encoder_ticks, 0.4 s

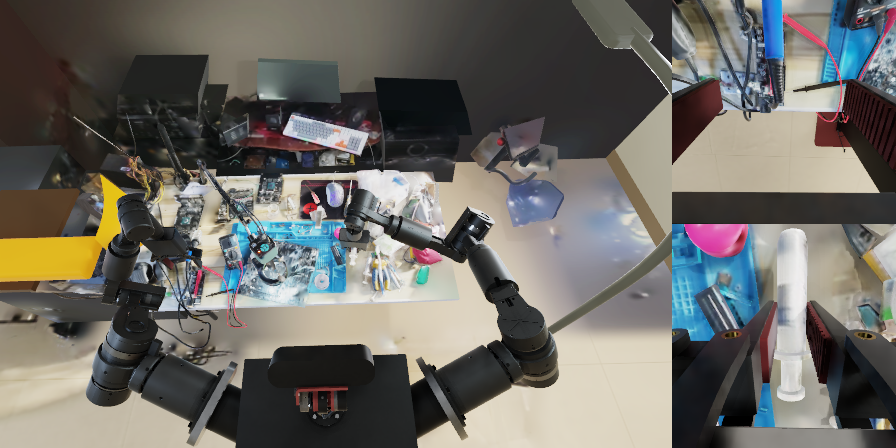R joints -29 75 50 -88 42 107 77, 474 -93 54, 27 -4 -96, -14 -99 0, 21. L joints 44 62 -93 -113 -65 142 -62, 370 470 168, 0 1 -100, 2 -100 -1, 86. Camera -108 -28 1204, 52 0 -86, -2 -100 -1
1719,2903,2620,1048,2530,3261,2921,21,2554,2750,994,766,1305,3669,1347,86

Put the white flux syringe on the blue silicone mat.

1728,2901,2625,1046,2535,3270,2921,0,2554,2750,994,766,1305,3669,1347,86
